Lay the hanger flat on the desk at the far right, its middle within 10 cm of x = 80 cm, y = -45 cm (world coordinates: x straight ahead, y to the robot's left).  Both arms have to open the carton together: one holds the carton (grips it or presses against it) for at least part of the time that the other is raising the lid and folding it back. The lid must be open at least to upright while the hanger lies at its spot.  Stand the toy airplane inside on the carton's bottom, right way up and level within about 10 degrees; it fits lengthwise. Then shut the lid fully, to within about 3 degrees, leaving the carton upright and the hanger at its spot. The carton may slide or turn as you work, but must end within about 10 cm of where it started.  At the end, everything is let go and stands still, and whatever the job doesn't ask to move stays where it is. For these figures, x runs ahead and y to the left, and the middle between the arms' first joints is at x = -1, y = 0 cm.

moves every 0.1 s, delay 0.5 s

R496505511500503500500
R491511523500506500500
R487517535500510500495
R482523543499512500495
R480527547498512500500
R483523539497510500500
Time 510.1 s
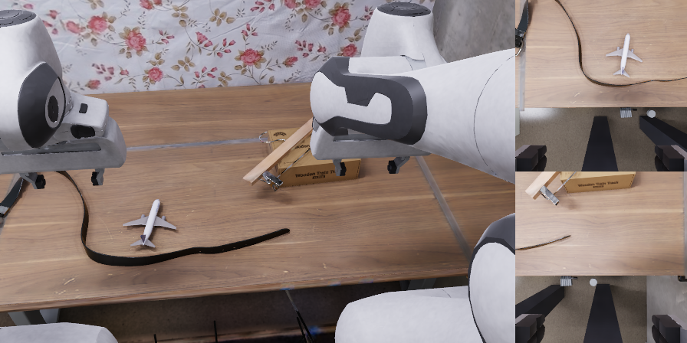C544 R545649402499600499600501508078e556562290 L422645390500600502600500509078e432563273

R483523540497510500500
R483523542498512501500
R482524546499513501500
R485521538499511501500
R485522539498511501493
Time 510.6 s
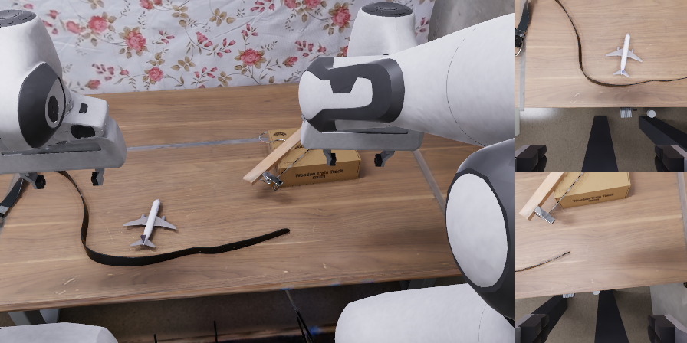C544 R541653412500600501600500498072e555558301 L422645390500600502600500509078e432563273

R485523541499511501493
R484524546499513501500
R487522539499510501505
R486523540499511500500
R486524542499511500500
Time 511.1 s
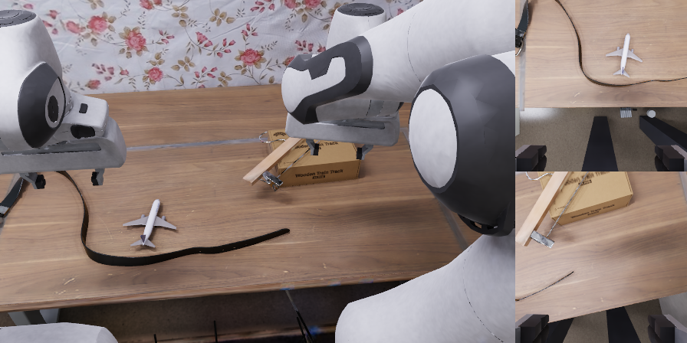C544 R535660426500600500599500485067e552556321 L422645390500600502600500509078e432563273

R484525546499512499500
R488522539499510499500
R487524541499510499493
R486525543500511499493
R484526547500511499500
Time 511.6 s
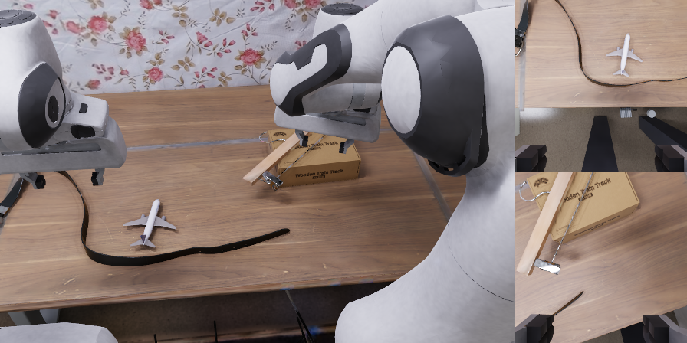C544 R530666439499600500596501472065e550558336 L422645390500600502600500509078e432563273

R486523539500509499500
R485524540500509499500
R484525542500510498500
R483525544500511498500
R485523539500509498500
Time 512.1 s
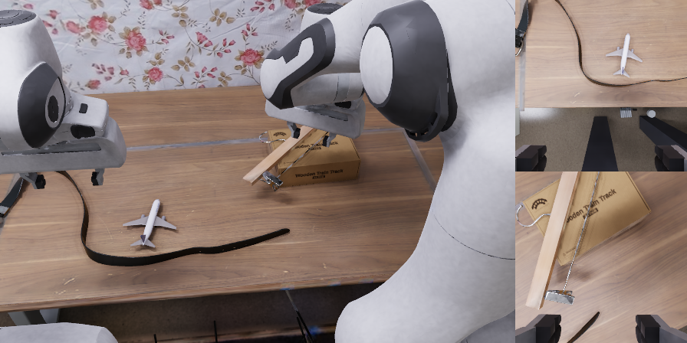C544 R526672452498600500591501459058e548562351 L422645390500600502600500509078e432563273

R487522536500508498493
R490520532500508498493
R492517528500507498500
R493515525499506498500
R495514521499505497500
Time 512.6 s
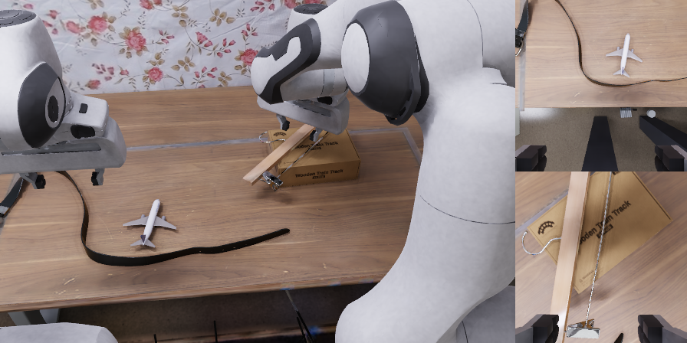C544 R521678463498600500586502450058e546568362 L422645390500600502600500509078e432563273

R496512517499504497500
R497511514498504497500
R497510512498504497500
R497509512498503497500
R497509512498503497500
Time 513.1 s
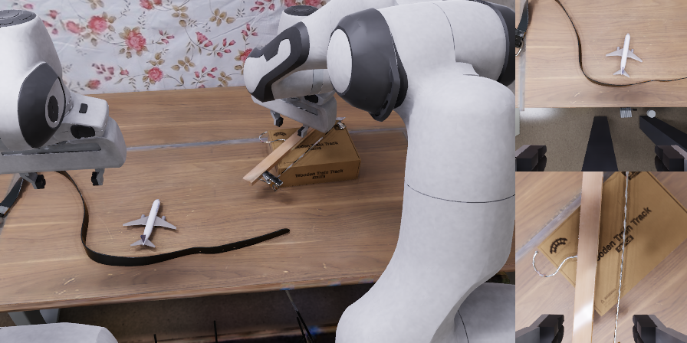C544 R517683473498600501582503443050e544574371 L422645390500600502600500509078e432563273

R498508509498502497500
R500507507498502497500
R501506504498501497500
R501506503498501497500
R501505502499501497500
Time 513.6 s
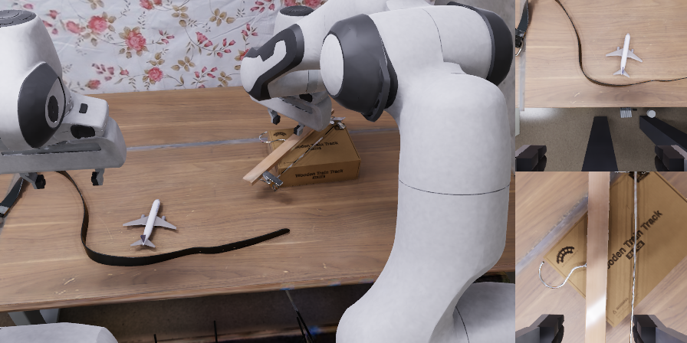C544 R516685477498600501580502440050e543577375 L422645390500600502600500509078e432563273

R501505502499501497500
R500504501
R500503501
hold
hold
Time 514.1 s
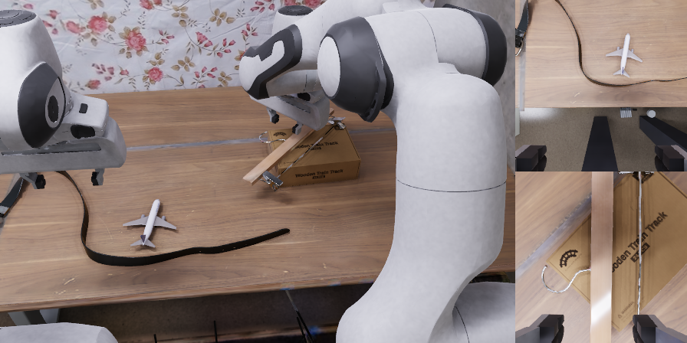C544 R515686479498600501579502439050e543579376 L422645390500600502600500509078e432563273

hold
hold
hold
hold
R500514499
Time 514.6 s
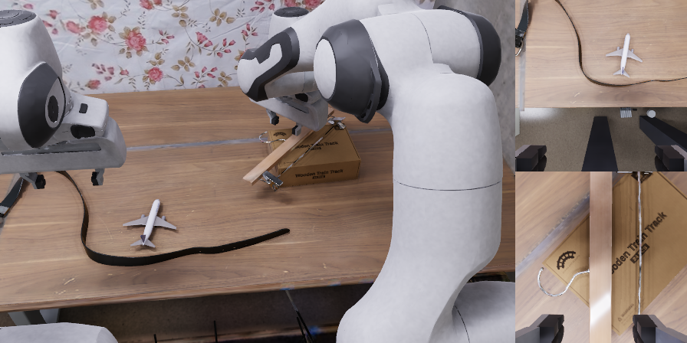C544 R515687479501600500579500438050e542580377 L422645390500600502600500509078e432563273

R500525499
R499533500
R499527502
R498525503
R498520505
R498517505503500501500
R498515505503500501500
R498514505503500501500
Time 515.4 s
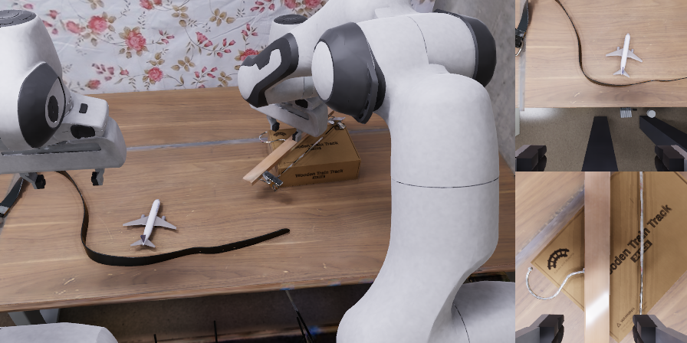C544 R516694478501600498579498438050e541582379 L422645390500600502600500509078e432563273

R499513505503500501500
R499512505503500501500
R499512505503500501500
R498511505503500501500
R498508505503500501500
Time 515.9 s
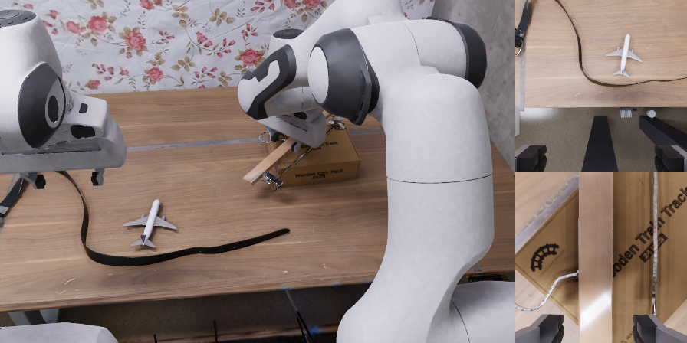C544 R515700478501600497579498438050e541585382 L422645390500600502600500509078e432563273

R498505505503500501500
R499503505503500501500
R499502505503500501500
R499502504
R499502502
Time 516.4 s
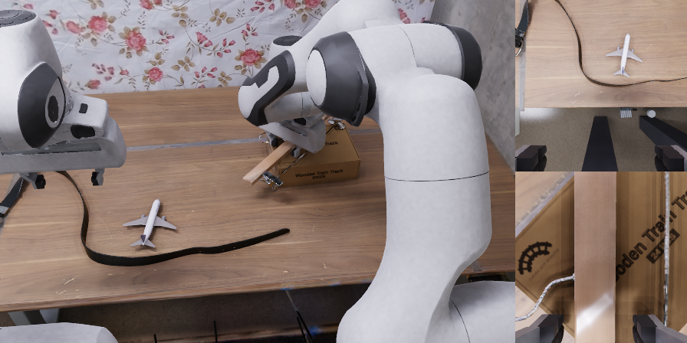C544 R516703478501600497579498438050e541587383 L422645390500600502600500509078e432563273

hold
hold
hold
hold
hold
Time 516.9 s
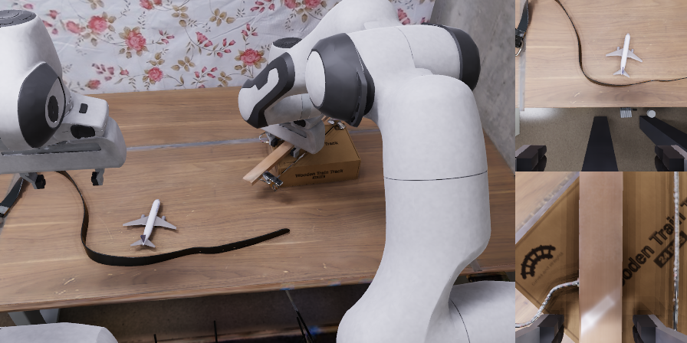C544 R515704479500600499579499438050e541588384 L422645390500600502600500509078e432563273

R500499499500500500460
R500499499500500500460
R500499499500500500476
R500499499500500500482
R500499499500500500482
R500499499500500500482
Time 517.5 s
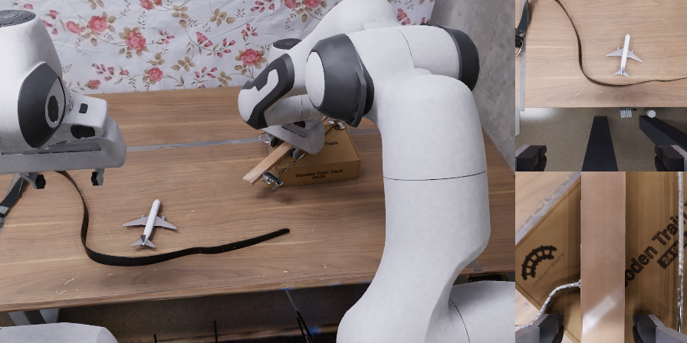C544 R515705479500600500579500438042e540588384 L422645390500600502600500509078e432563273

R500487499
R501474499
R513459505500497500490
R526447510499494500490
R539457513498490500490
R547472516498488500490
R549489517497487501490
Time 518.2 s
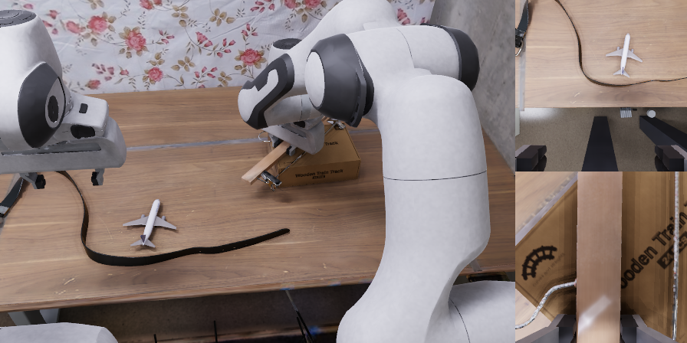C544 R515704480500600501579500438028e541587383 L422645390500600502600500509078e432563273

R536498511497490501490
R533502513496489501490
R532504516497488501490
R536504520497487501490
R529503517497490501490
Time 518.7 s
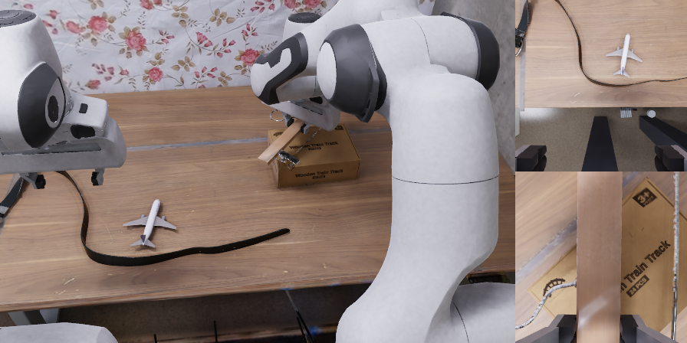C544 R527691486501600503584501445028e545584381 L422645390500600502600500509078e432563273

R533503518497489501490
R535503519497488501490
R539503522497487501490
R531502517497489501490
R533503519498489501490
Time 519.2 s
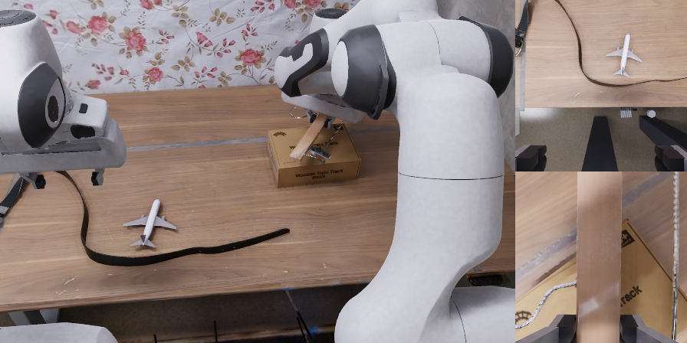C544 R539692490501600502589500454028e549586384 L422645390500600502600500509078e432563273

R535503520498488501490
R539503522498487501490
R531502518497489502490
R534503519497489502490
R535505520497488502490
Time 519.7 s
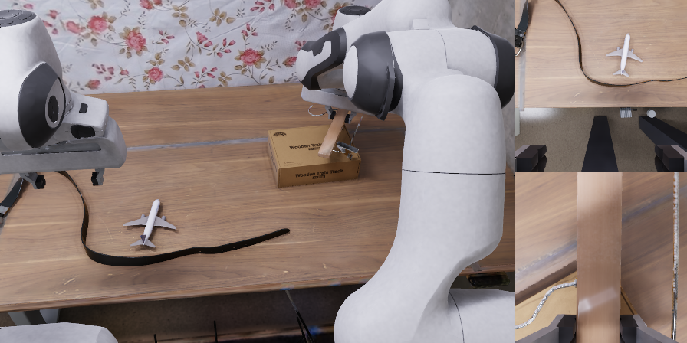C544 R552694496501600502594499465028e554591388 L422645390500600502600500509078e432563273

R539506523498486502490
R531505519498489502490
R531511518498489502490
R531517518498487502490
R533522520498486502490
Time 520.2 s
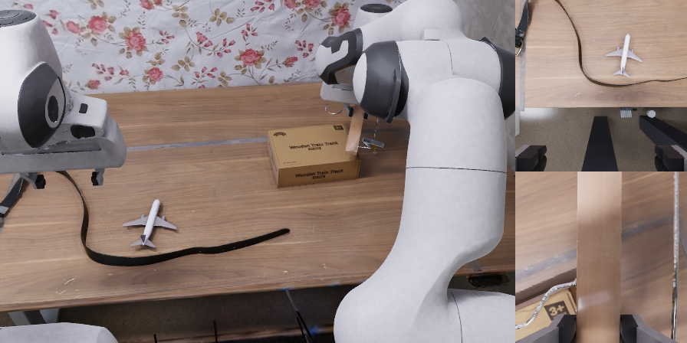C544 R565695502502600501597498477028e560598391 L422645390500600502600500509078e432563273

R530531518499489502490
R526536516499493503490
R520535513499496503490
R513524511499497503490
R508518508499498503490
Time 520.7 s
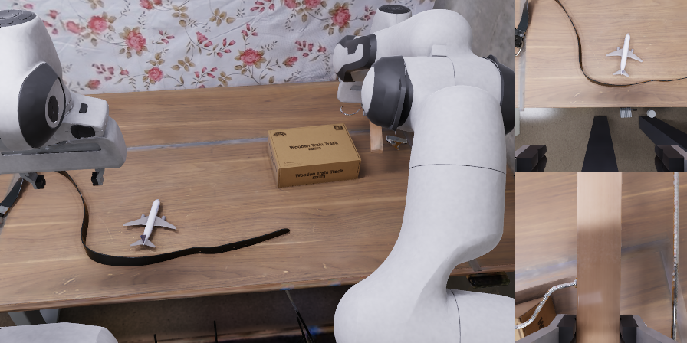C544 R577700508502600501600498491028e564608395 L422645390500600502600500509078e432563273

R505514506499498502490
R505512504499498502490
R505511503499498502490
R504510503499498502490
R504508503499498502490
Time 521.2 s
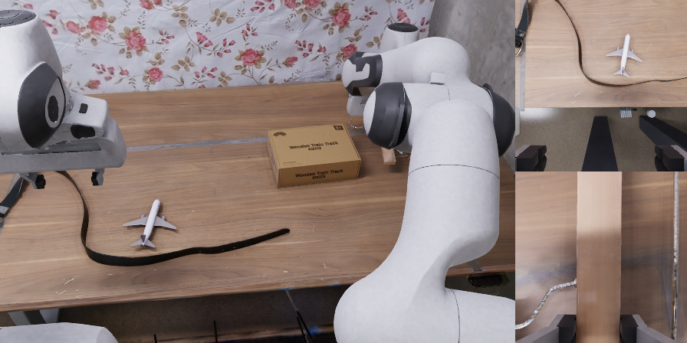C544 R583713511502600501600498495028e567620399 L422645390500600502600500509078e432563273

R504507503499498502490
R504507503499498502490
R504508502499498502490
R504506502499498502490
R504503501499498502490
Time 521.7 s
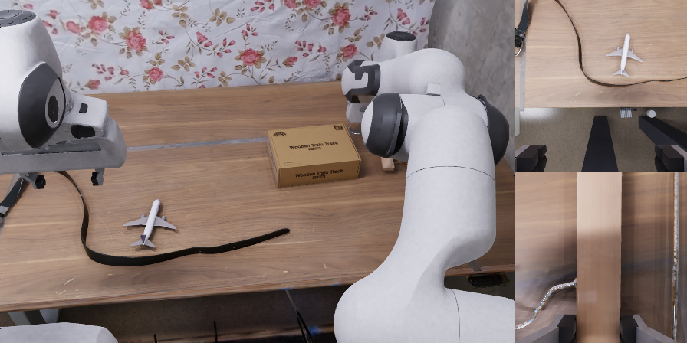C544 R584718512502600500600498495028e567626400 L422645390500600502600500509078e432563273

R504502500499498502490
R504502500499498502490
R503502500499498502490
R503502499499498502490
R503502499498498502490
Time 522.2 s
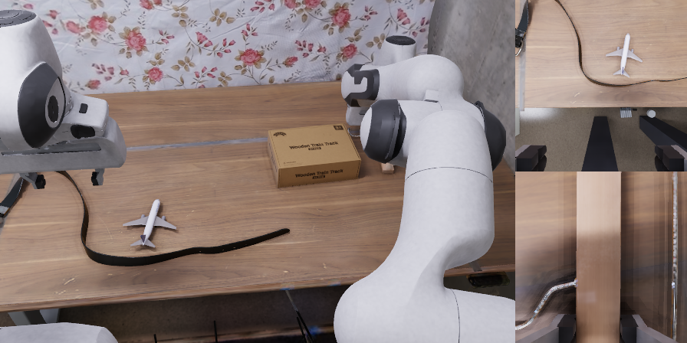C544 R584720513502600501600498495028e567628400 L422645390500600502600500509078e432563273

R503502499
R503501499
R502501499
hold
hold
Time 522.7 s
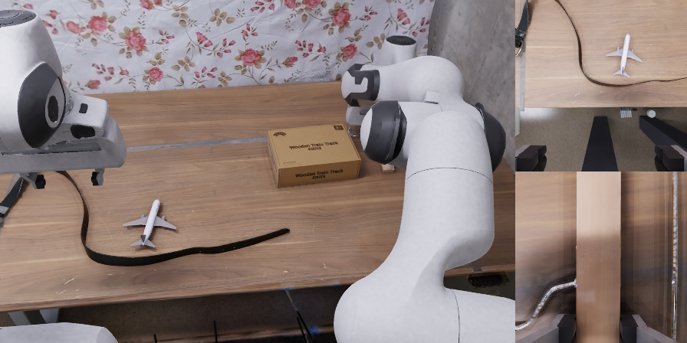C544 R584721513501600501600499497028e568629400 L422645390500600502600500509078e432563273

hold
hold
R500500499500501500519
R500500499500501500519
R500500499500501500518
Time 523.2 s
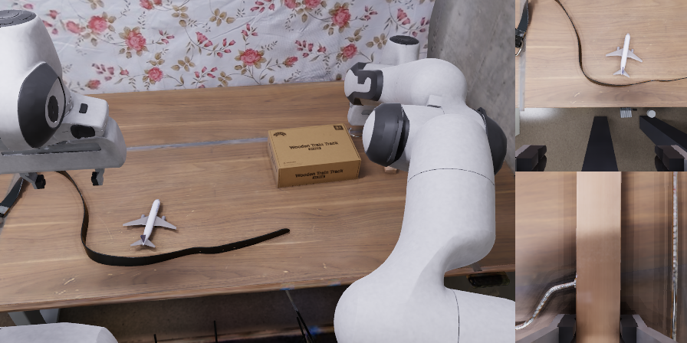C544 R585721513500600500600500498028e569631400 L422645390500600502600500509078e432563273

hold
R499497501
R499497501
R499497501
R499497501
R498484502
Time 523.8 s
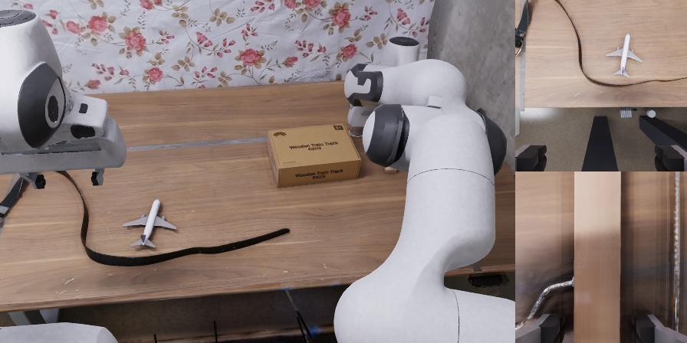C544 R585722512500600499600500498048e569631400 L422645390500600502600500509078e432563273

R497471504
R484455505500499500506
R470445504499497500506
R456456501499495500514
R448471498498494500511
R446487493498493500506
R461498491497495500500
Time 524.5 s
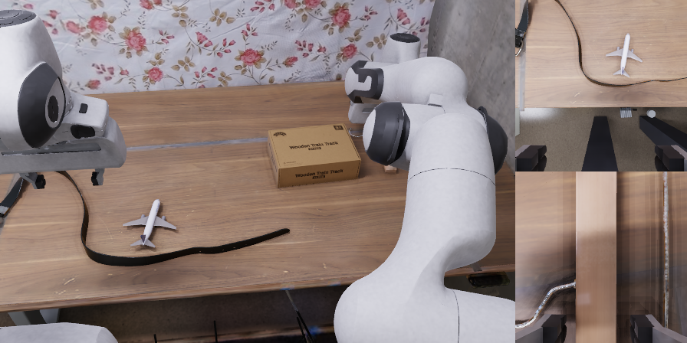C544 R585716514500600501600500497049e567628400 L422645390500600502600500509078e432563273

R464501491498495500511
R464501492498494500511
R458499493499493499506
R466499495500494499500
R463502494500495499504
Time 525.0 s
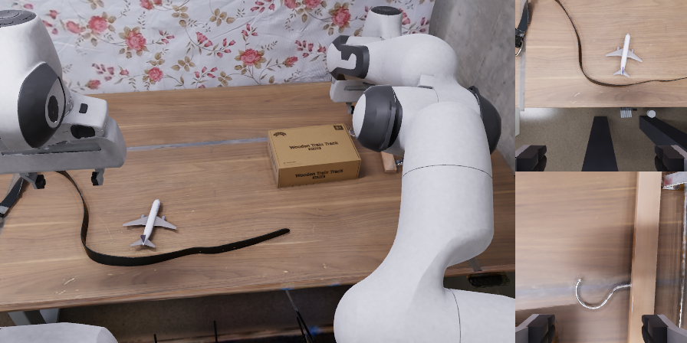C544 R569704517500600502600500504063e563621400 L422645390500600502600500509078e432563273

R462505493500496499505
R458508492500497499500
R467507494
R467512492
R467516490
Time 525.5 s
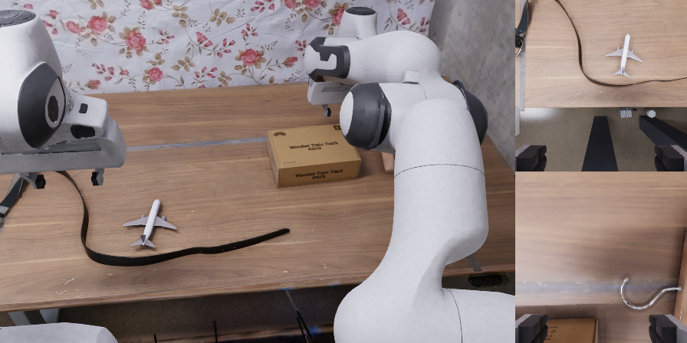C544 R554704515499600500599501512075e557619400 L422645390500600502600500509078e432563273

R464521487
R470518481
R478513475
R485506469501496499500
R490499464501493499500
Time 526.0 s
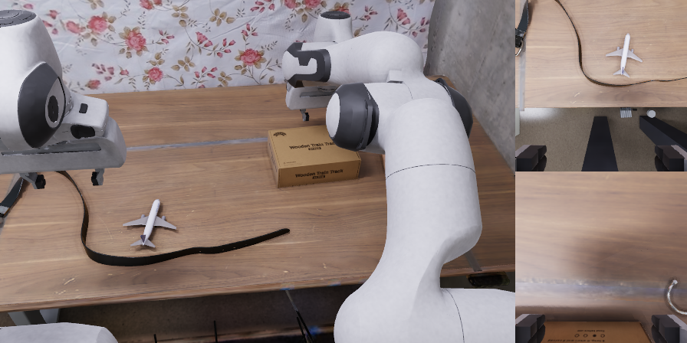C544 R541707513499600498599501515077e552619400 L422645390500600502600500509078e432563273

R490496460501490499500
R488494457501488500500
R492495465501489500500
R493496466501490500500
R495497469501490500500
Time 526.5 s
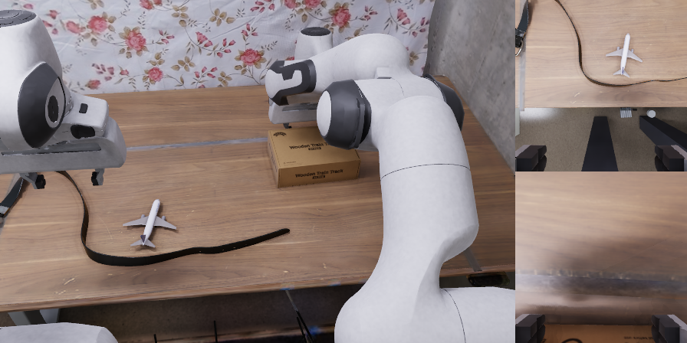C544 R531714507500600499599501517077e548615398 L422645390500600502600500509078e432563273

R495498471501490500500
R497498477501492500500
R497498480501493500500
R498498482501493500500
R498499483501493500500
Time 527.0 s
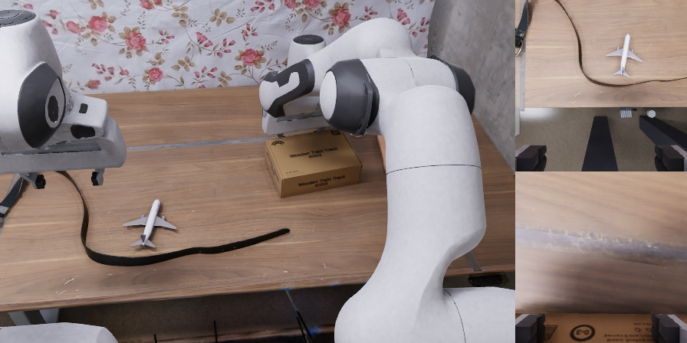C544 R527713497500600499597500526077e548605395 L422645390500600502600500509078e432563273

R498499484501494501500
R498499484501494501500
R498499485501494501500
R499499486501494500500
R500499489501495500500
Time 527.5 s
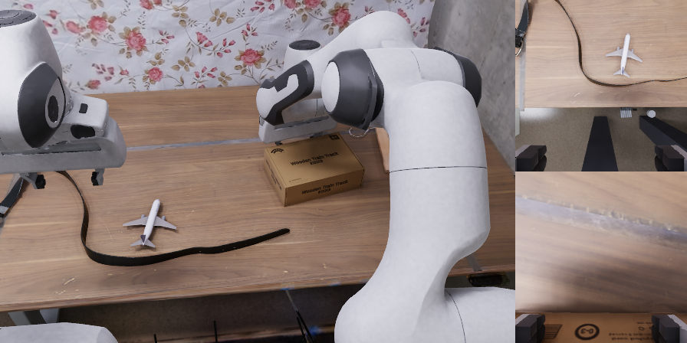C544 R524713491501600499594500533077e548600393 L422645390500600502600500509078e432563273

R501499491501496501500
R502499493501497501500
R502500495
R502500495
R502500496
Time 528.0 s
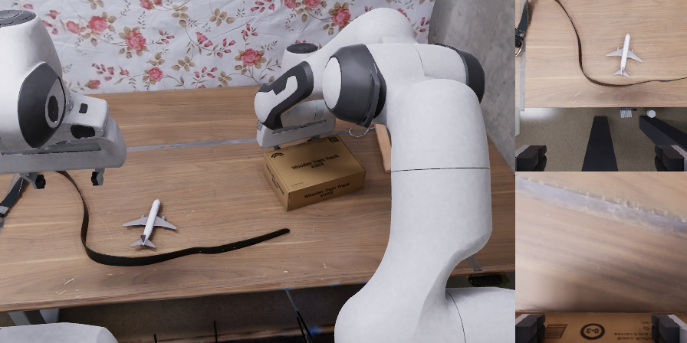C544 R523712487501600499593500537077e548597391 L422645390500600502600500509078e432563273

R502500496
R502499497
R502499498
hold
hold
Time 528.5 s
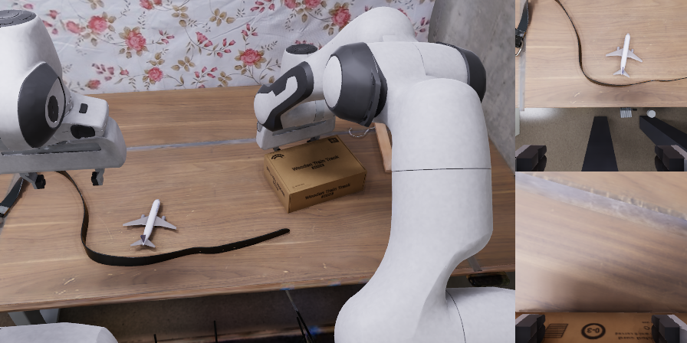C544 R523712486500600499592500539077e548597391 L422645390500600502600500509078e432563273

hold
hold
hold
hold
hold
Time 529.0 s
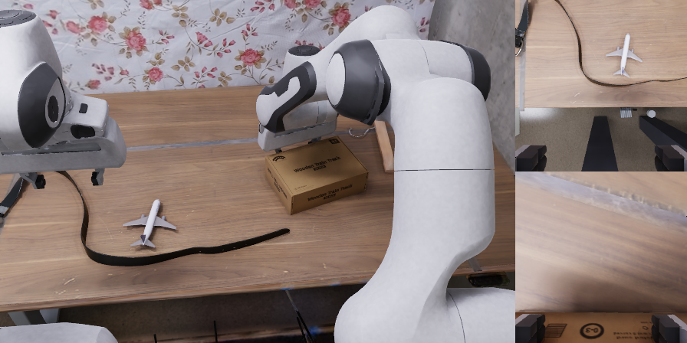C544 R523712485500600500592500540077e548595390 L422645390500600502600500509078e432563274

hold
R498494504 L508504509
R497487507 L517508518501498500500
R498475505 L526513528
R500465503 L533517536501496500500
R501459499 L536519541500496500500
R502466496 L529516535499496499500
R507474484500501501486 L528516536499496499500
R512482472501501502486 L529516537500495499500
R516486463503501503500 L533517540501495499500
R514490468503500503507 L528514534500496498500
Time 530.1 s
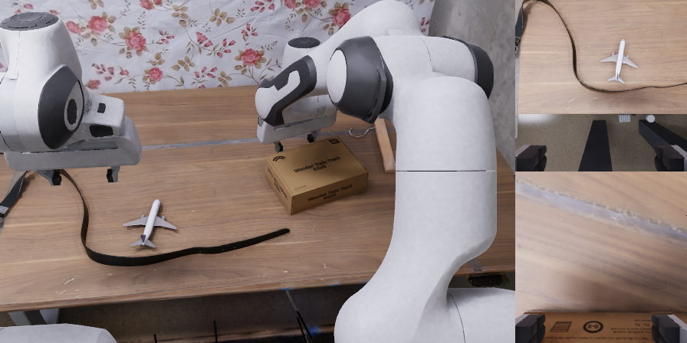C544 R523706487500600502592499540077e549593389 L428648395499600505600501510078e432561278

R515492465504500504485 L529515535500496498500
R515493463505501505485 L530516537500495498500
R517495459506501505500 L534517540501495499500
R514495466505501504506 L529515534500496499500
R515495465505501504484 L529516535500496499500
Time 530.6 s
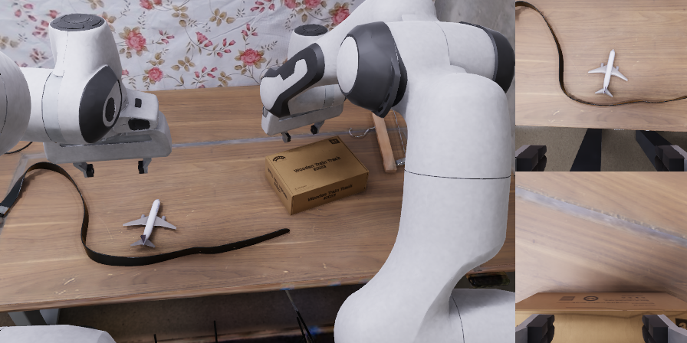C544 R527697482499600506592498540064e551584382 L439654406497600505599502513078e433557293

R515494464506501504484 L529517538501496500500
R517494461507501505500 L532518541501496500500
R515495467505501504506 L526516535501497500500
R516495466505501504485 L528517536501496500500
R517494466506501504485 L529518538501496501500
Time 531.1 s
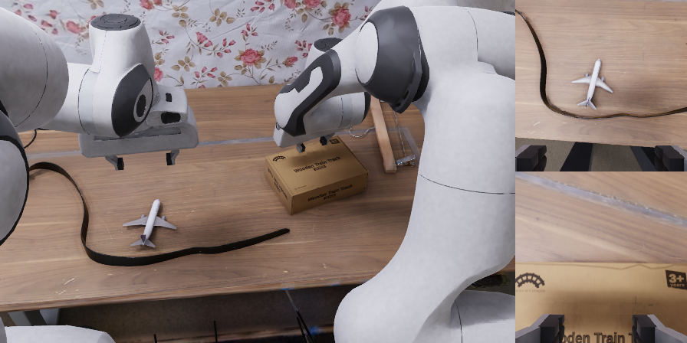C544 R532696471496599513591499540035e554576374 L449658416499600506599500517078e434556307

R519495463507501504500 L532519542501496501500
R516495470505501503506 L527516535501497500500
R517500470506502503481 L528517537501497500500
R516504471507502503481 L529518539502496500500
R517509468508501504500 L533519542502496501500
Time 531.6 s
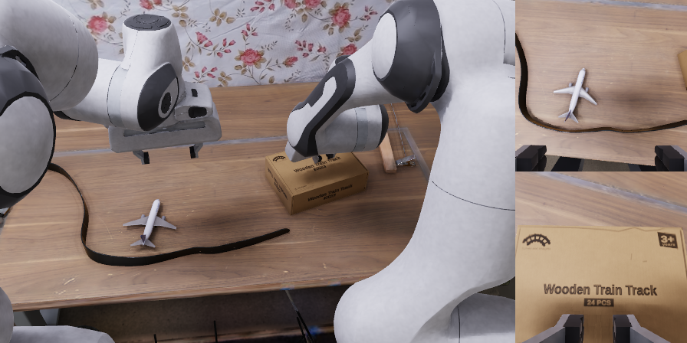C544 R538695460491597521591500541012e557570367 L458663426498600507598500520078e434557320

R515509474506501503500 L528516535501496500500
R512516483504501502500 L530518537501496500500
R507523492 L530518539501496500500
R503531497 L533519542502496500500
R501529500 L527516535501497500500
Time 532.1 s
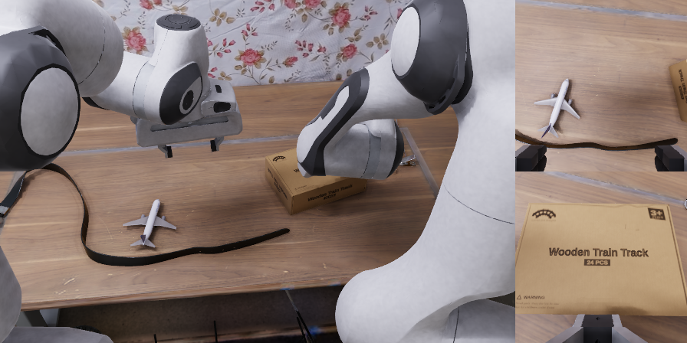C544 R543696450487595529591500541000e560567362 L467667435497600508597501523078e435560332

R501533504 L528518536501497501500
R500535507 L528518538501496501500
R499539510 L531519542501495502500
R498533512 L525516535501496502500
R499525512 L526517536500496502500
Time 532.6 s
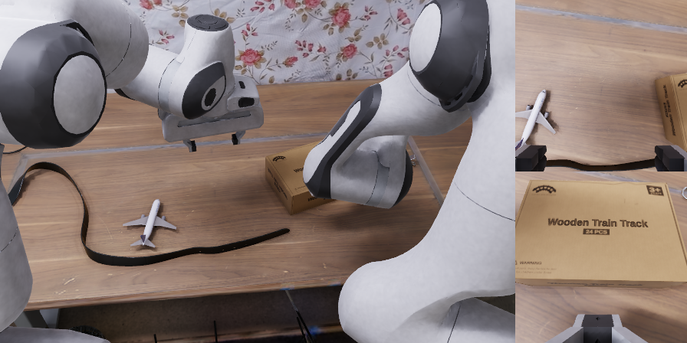C544 R546701443486593533591499541000e565568363 L477672446497600509596500526078e437566344

R501517511 L527517538500496502500
R502511510 L530518542501496502500
R503508509 L524515535501496502500
R503507508 L526517536501496502500
R502507508 L527518538501496502500
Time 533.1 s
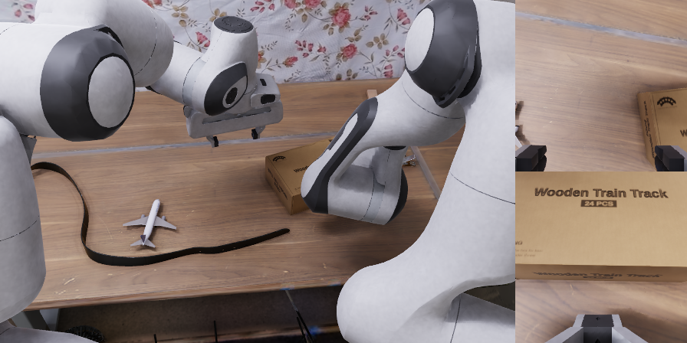C544 R546711442485593533591500541000e567574370 L488677457498599511596499529078e442574356

R502507507 L530518542501495503500
R500506505 L525516536501496503500
R500504502 L527517537501496502500
L528518539501496502500
L530519543501495502500
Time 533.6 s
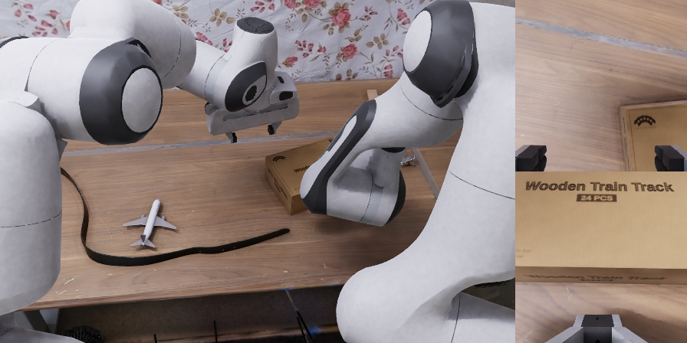C544 R546712444485593533591500541000e567576373 L497682467498599512595499532078e447583365

R501498500 L525516536501496502500
R500498499 L524524534502496502500
R500498499 L524531533502496502500
R500498499 L523535532502496503500
R500498499 L519530528502496502500
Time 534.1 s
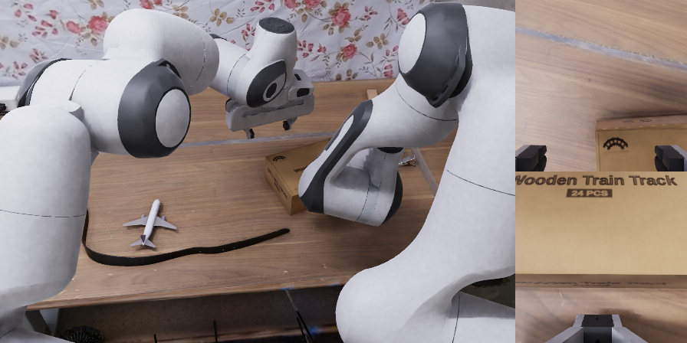C544 R546714445485593533592500540000e566578375 L506686476497599512594499535078e452594372

R500498499 L514530521503497502500
R500498499 L509527516503497502500
R500498499 L505524512502498502500
R500498499 L504520510502498502500
R500498499 L503516509502498502500
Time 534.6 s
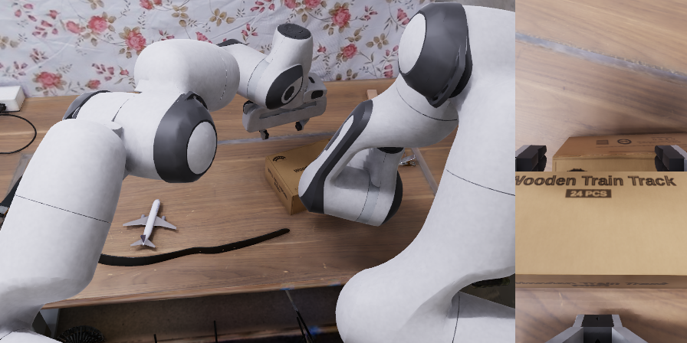C544 R546714445486593533592500540000e567578375 L515696485495599512593500538078e459611378

R500498499 L503513508502498502500
L502511508503498502500
L502510507503498502500
R500500498 L502510507503499502500
R500500498 L503510507503499501500
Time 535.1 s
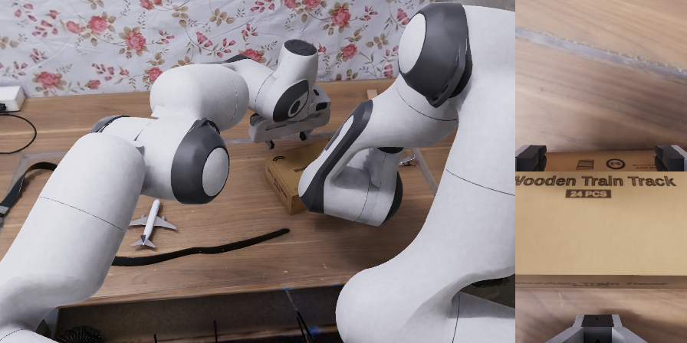C544 R546714445486593533592500540000e566578375 L517705487495599512592500538078e462622380

R500500498 L503508507503499501500
L502506508503499501500
L502504508503499501500
L502502508503499501500
L502502507503499501500
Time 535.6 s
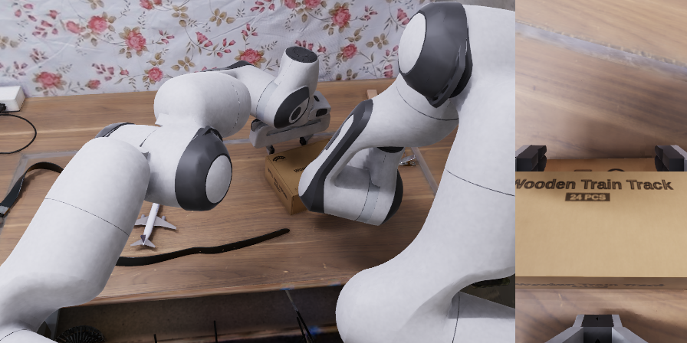C544 R546714445486593533592500540000e566578374 L517709487494599512592501539078e463625380

L502501507503499501500
L502502506
L502501504
L501501503
hold
